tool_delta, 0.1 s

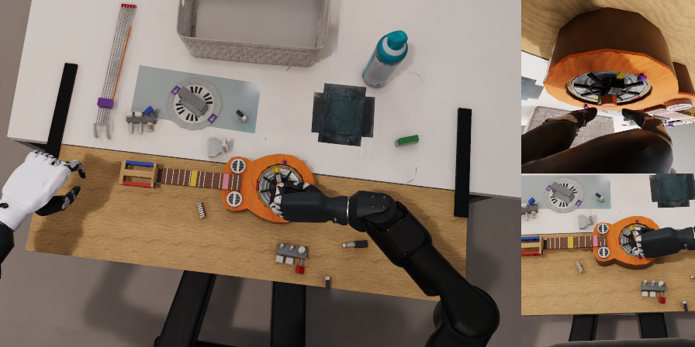R 49 961 169, -35 69 63, -87 1 -49, 29, tips -16 94 168, -16 146 178, -33 104 137, -39 104 115, -53 104 115. L -345 863 158, 52 85 -3, 45 -25 85, 21, tips 42 109 147, 41 159 145, 50 116 106, 63 116 91, 86 113 82. Camera 1038, 0 98 20, 100 0 0

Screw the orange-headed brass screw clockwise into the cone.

R502502507500500500505t500501500i500500500 L500500500500500500501t500500500i500500500l500500500
